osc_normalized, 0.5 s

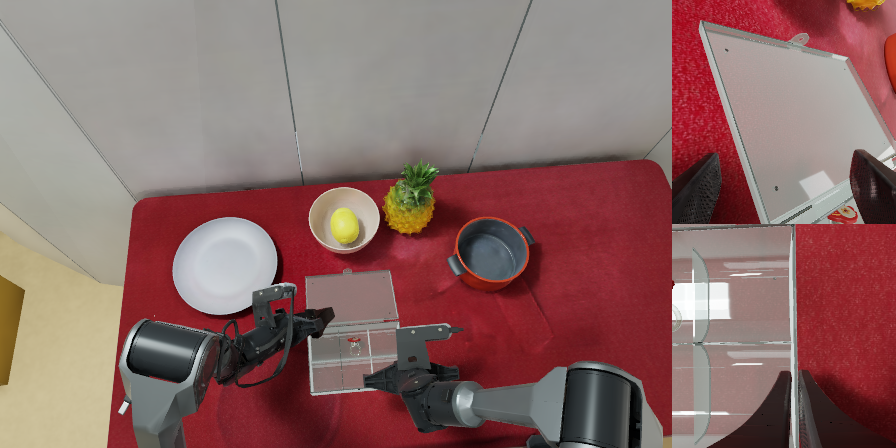R 192 -69 40, 40 1 -92, 0 -100 -1, 2. L 306 91 39, 47 -67 -58, -15 -71 69, 71. Camera 7 54 1024, 45 -2 -89, -9 -100 -2

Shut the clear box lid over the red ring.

[0.008, 0.006, 0.012, 0.018, -0.004, -0.014, 1.00, 0.035, -0.038, 0.080, 0.033, -0.042, -0.059, -0.44]
